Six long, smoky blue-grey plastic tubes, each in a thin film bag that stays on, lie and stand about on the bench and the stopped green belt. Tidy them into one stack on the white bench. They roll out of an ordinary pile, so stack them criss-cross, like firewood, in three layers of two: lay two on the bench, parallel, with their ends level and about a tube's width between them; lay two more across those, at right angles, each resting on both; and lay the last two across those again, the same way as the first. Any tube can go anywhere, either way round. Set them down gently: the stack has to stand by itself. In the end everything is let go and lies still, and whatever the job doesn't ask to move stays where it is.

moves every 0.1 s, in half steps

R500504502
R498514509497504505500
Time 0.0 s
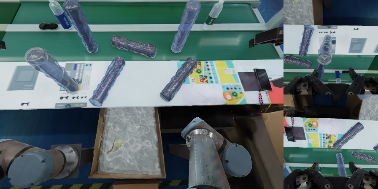C569 R602579333497588548400499495088 L380578324499588548400501496087

R496530519493508507500
R492552530488514512500
R486574543483518518500
R478598553477524521500
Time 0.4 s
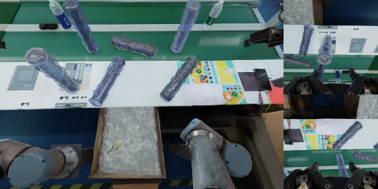C569 R601584336495590544400495500088 L380578324499588548400501496087

R467620561474528521500
R456640566470534522500
R442658568465538521500
R427672565463540519500
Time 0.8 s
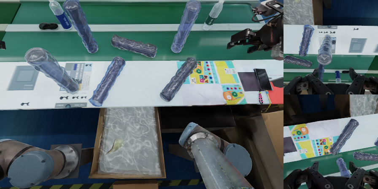C569 R596600344492594534402486514088 L380578324499588548400501496087

R412684560462542515500
R400692550461544511500
R389696538463544507500
R384696524464544501500
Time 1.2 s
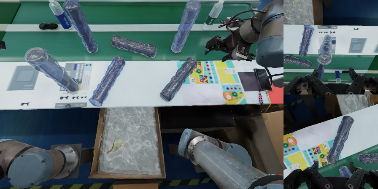C569 R585622350491598520407484534088 L380578324499588548400501496087

R382692510465542499500
R385684497468540494500
R392670488472538491500
R402652480476534490500
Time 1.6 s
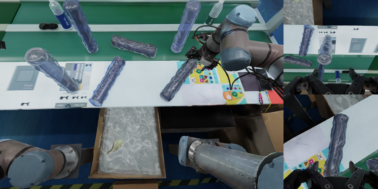C569 R571644351495600508414491551088 L380578324499588548400501496087

R416630477480528490500
R432606476484522491500
R450578481488516492500
R467550486493510495500
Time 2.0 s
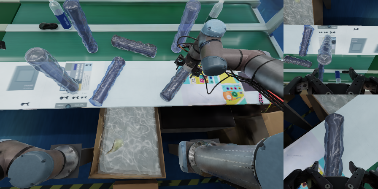C569 R562657348499600501420499559088 L380578324499588548400501496087

R482530491497506496500
R491516496
R495508497
R498504498
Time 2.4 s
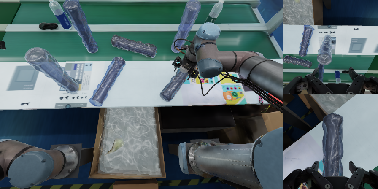C569 R561660348500600500421500561088 L380578324499588548400501496087

hold
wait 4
R500512500
R500524500
R500536500
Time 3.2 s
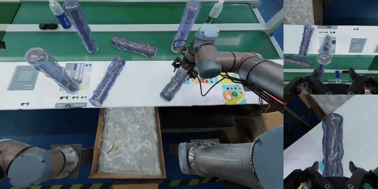C569 R561661348500600500421500561088 L380578324499588548400501496087

R500542500
R500546500
R500548500
R500536500
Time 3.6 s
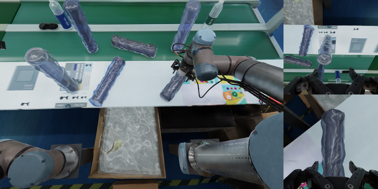C569 R561667348500600500421500561088 L380578324499588548400501496087

R500538500
R500538500
R502542500
R502544500
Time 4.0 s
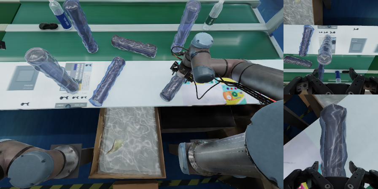C569 R561671348500600500421500561088 L380578324499588548400501496087

R502544500500498500500
R500542500
R500538500
R500528500
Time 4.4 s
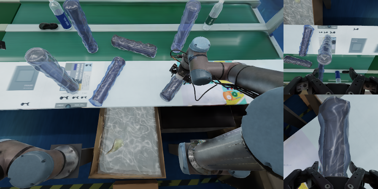C569 R561676348500600500420500561088 L380578324499588548400501496087

R500518500
R500510500
R500504500
R500500500500500500460
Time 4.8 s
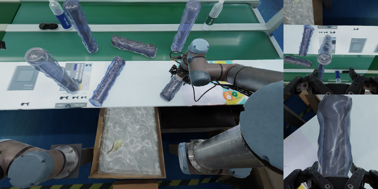C569 R561678347500600500420500560088 L380578324499588548400501496087

R500496500500500500460
R500496500500500500460
R500494500
R500494500500500500460
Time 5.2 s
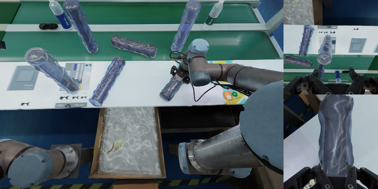C569 R561678347500600500420500560062 L380578324499588548400501496087

R500492500500500500460
R500480502500500500460
R500470502500500500460
R501460504
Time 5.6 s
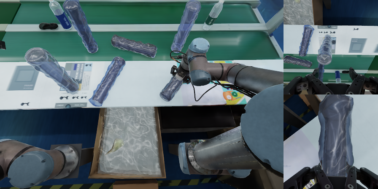C569 R561677347500600500420500560062 L380578324499588548400501496087

R501454504
R501450504
R500456502
R500468502
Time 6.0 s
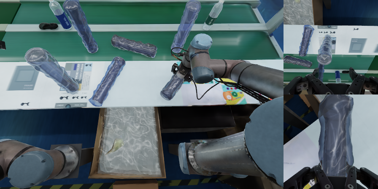C569 R561672347500600499420500560062 L380578324499588548400501496087

R500478502
R500488502
R501492504
R501496504
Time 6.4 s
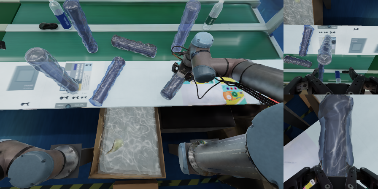C569 R561670347500600500420500560062 L380578324499588548400501496087

R501496504
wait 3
L531500514492506500500
L606498543478520500500
L683500565462534501500
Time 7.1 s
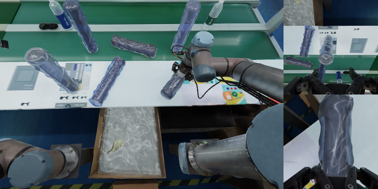C569 R561669348500600500420500560062 L384578326500589545400501499087

L704502565458538504500
L668502549466530504500
L614502529478520504500
L564502514488512502500
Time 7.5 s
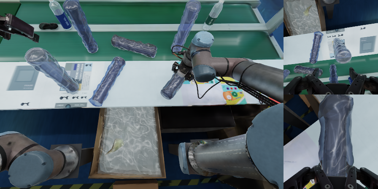C569 R561669348500600500420500560062 L405578332504595531401500512087

L532500506494506501500
L515500503
L506500501
hold
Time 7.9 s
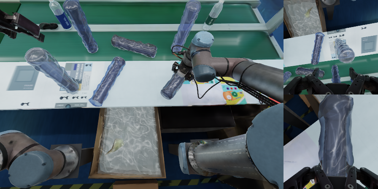C569 R561669348500600500420500560062 L408578333504596529401500514087

hold
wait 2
L513518514498502500500
L551572545492506502500
L605654580482514503500
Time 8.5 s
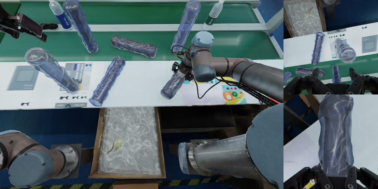C569 R561669348500600500420500560062 L410581335504596528401500515087

L658750604473522507500
L639722585477520506500
L603670558483516505500
L617716547479520506500
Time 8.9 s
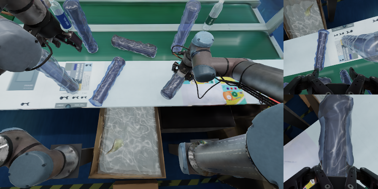C569 R561669348500600500420500560062 L426606346504598519403499523087

L632776532473524507500
L612742523477520506500
L583686511483514505500
L580704493481516506500
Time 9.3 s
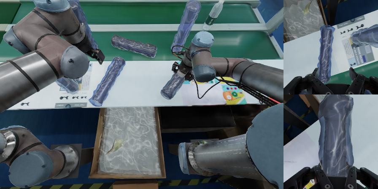C569 R561669348500600500420500560062 L439633349503600509405500531087

L575714479479516506500
L566702475481516506500
L548652476485512505500
L529598482491508504500
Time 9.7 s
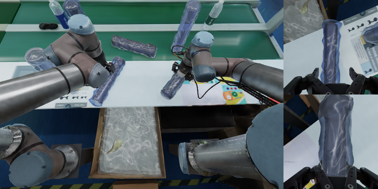C569 R561669348500600500420500560062 L447655347501600502407500537087

L514554487494504503500
L507528493
L501514496
L500508498
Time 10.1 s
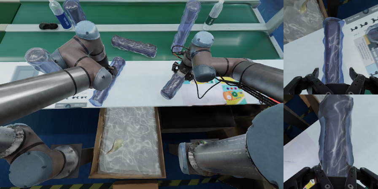C569 R561669348500600500420500560062 L449660346500600500407500538087

L500504498
hold
hold
R474500505500488500490
R409500513500460500490
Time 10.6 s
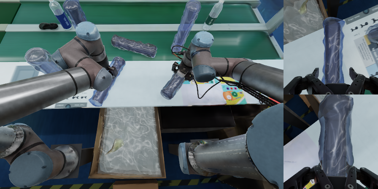C569 R560669348500600500419500559062 L449661346499600500407500538087

R320502516500422500490
R239504509500392500490
R272504503500406500490
R257506485500402500490
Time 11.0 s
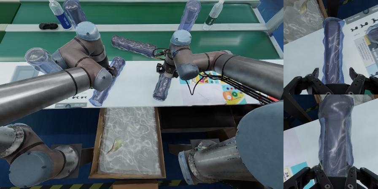C569 R536670349500600500404500527062 L449660346499600500407500538087

R298506476500420500490
R352506480500442500490
R403504484500462500490
R448502492500480500490
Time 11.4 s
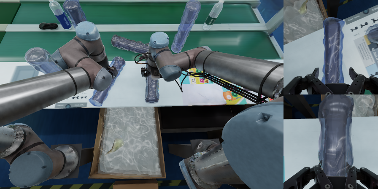C569 R516671347500600500400500501062 L449660346499600500407500538087

R475500495500490500490
R487500498
R494500499
hold
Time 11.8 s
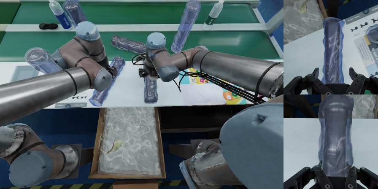C569 R514671346500600500400500497062 L449660346499600500407500538087

hold
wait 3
R502504502 L500512500
R502508502 L500524500
R502512502 L500536500
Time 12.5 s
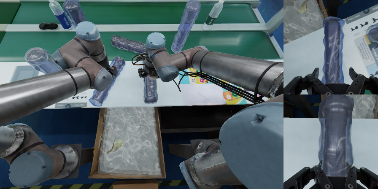C569 R514671347500600500400500497062 L449661346500600500407500538087

R502514502 L498546498
R502516500 L498550498
R502518498 L498552498
R502514498 L500542498
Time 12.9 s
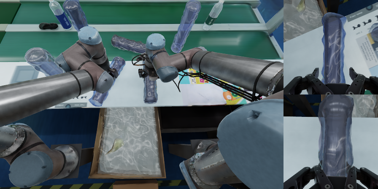C569 R514672347500600500400500497062 L449666346500600500407500538087

R502516498 L500542498
R502516498 L500542498
R502516498 L500546498
R502518498 L500550498
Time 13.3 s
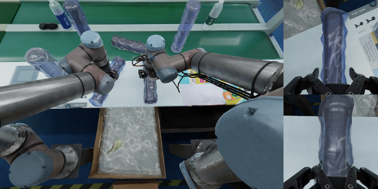C569 R514674347500600500400500497062 L449671346500600500407500538087

R502518498 L500552498
R502518498 L498552498
R502514498 L498540498
R502512498 L498530498
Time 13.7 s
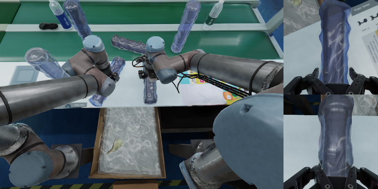C569 R514676347500600500400500497062 L449676346500600500407500538087

R502510500 L498518498
R500508500 L498512498
R500506500 L500506498
R502504498500500500526 L500504498500498500460
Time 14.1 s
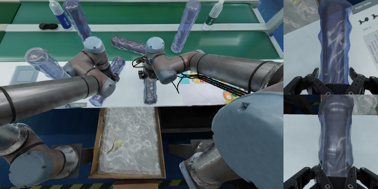C569 R514677347500600500400500497062 L449678347500600500407500538087

R502504498500500500526 L500502498500498500460
R502502498500500500526 L500500498500498500460
R502500498500500500526 L500498498
R500498500500500500525 L500496498500500500460
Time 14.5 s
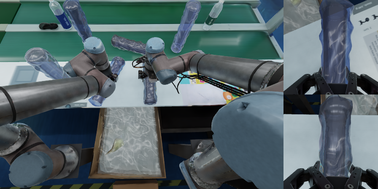C569 R514677347500600500400500497084 L449678346500600500407500537063

R500494500500500500507 L500494500500500500460
R500482500 L500488500500500500460
R500470500 L500482500500500500460
R500460502 L502476500
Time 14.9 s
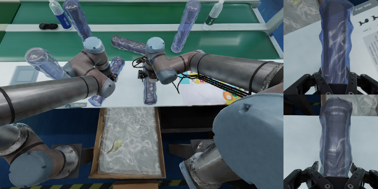C569 R514676346500600500400500497088 L448678346499600500407500537063

R498452502 L502472502
R498448502 L503470504
R498456502 L503476504
R498456502 L503474504
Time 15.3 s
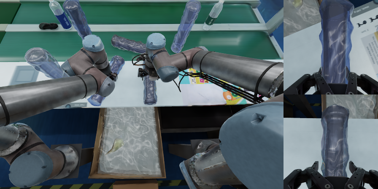C569 R514671346500600500400500497088 L448675346499600500407500537063

R498454502 L503474504
R498452502 L503472504
R498448502 L503470504
R498446502 L502470502
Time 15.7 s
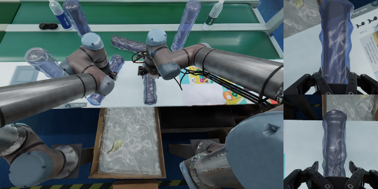C569 R514666346500600500400500497088 L448672346499600500407500537063

R498456502 L502474502
R498468502 L502480502
R498478502 L503486504
R498486502 L503490504
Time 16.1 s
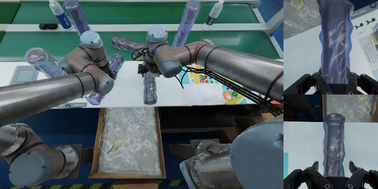C569 R514662346500600500400500497088 L448670346499600500407500537063

R498490502 L503492504
R498494502 L502494502
R498496502
hold
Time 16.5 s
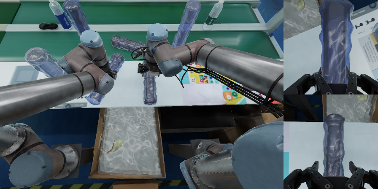C569 R514661346500600500400500497088 L449669346500600500407500537063

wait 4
R503502504
R506504519506500499500
R512506542514500497500
R520506572526502495500
R529506600535504491500
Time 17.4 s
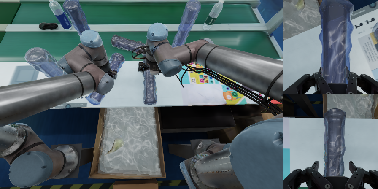C569 R515661351501600506400501497088 L449669346500600500407500537063

R538502623545506489500
R548496644553508488500
R557486658561512486500
R566476666566514485500
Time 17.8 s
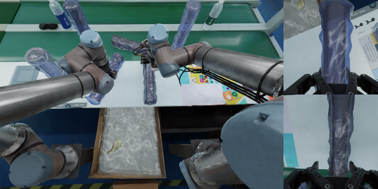C569 R519660368506596526400506501088 L449669346500600500407500537063

R577462669572518484500
R588448662574522484500
R596436651576526483500
R603426633576530483500
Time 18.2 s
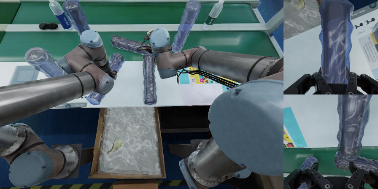C569 R529654388515583554401510512088 L449669346500600500407500537063

R607418614577532485500
R611414593573534486500
R611414570571534488500
R609418548565534490500
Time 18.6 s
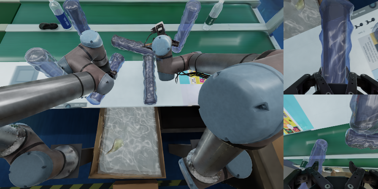C569 R542644401528561574405509529088 L449669346500600500407500537063

R603424529560532493500
R594434515552530494500
R582444503544528496500
R568456495536522497500
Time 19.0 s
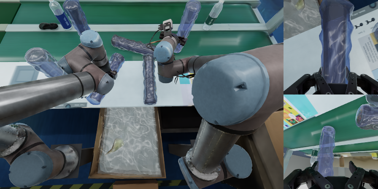C569 R553635404539542582409504542088 L449669346500600500407500537063

R550470495526516499500
R533484494516510499500
R520492496508506498500
R512500498
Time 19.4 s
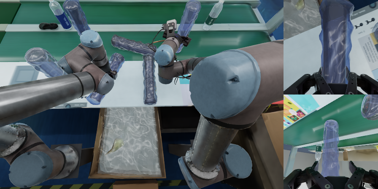C569 R557631403544535583412500547088 L449669346500600500407500537063

R508502498
R506504499
R504504499
R502504500
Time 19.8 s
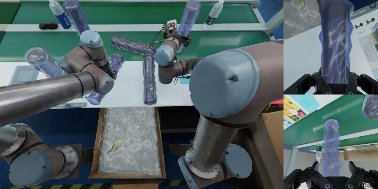C569 R558631403545534583412500547088 L449669346500600500407500537063

hold
hold
L507500503500498500490
L527500505500488500490
L557502509500476500490
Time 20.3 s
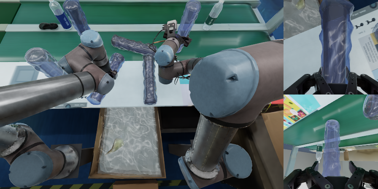C569 R558632403545534583412501547088 L450669346500600500406500535063

L590502511500464500490
L618504510500452500490
L636506507500446500490
L639506504500444500490
